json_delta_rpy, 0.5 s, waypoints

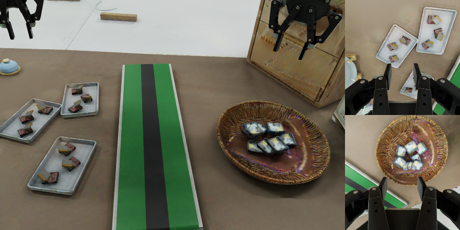R 542 -289 245, -17 13 -98, -62 -79 0, 53. L 619 334 231, -9 3 -100, 29 -96 -5, 38. Camera 6 -17 516, 75 -3 -66, -1 -100 3

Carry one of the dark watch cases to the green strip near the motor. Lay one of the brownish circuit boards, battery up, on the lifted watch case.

{"right": {"position": {"x": -36.3, "y": 0.2, "z": -129.9}, "rotation": {"roll": 7.6, "pitch": 9.2, "yaw": -36.4}}, "left": {"position": {"x": 57.0, "y": -89.2, "z": -147.3}, "rotation": {"roll": -5.2, "pitch": 8.4, "yaw": 16.6}}}
